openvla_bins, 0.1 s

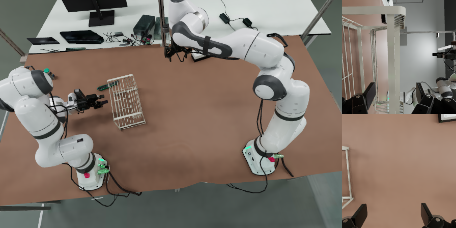R 40 -311 1081, 3 44 90, 96 -25 10, 88. L -431 -97 1249, 96 -25 10, -2 -43 -90, 68. Camera 1229, -2 -44 -90

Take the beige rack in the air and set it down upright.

128 128 128 128 128 128 255 119 130 127 128 128 128 254
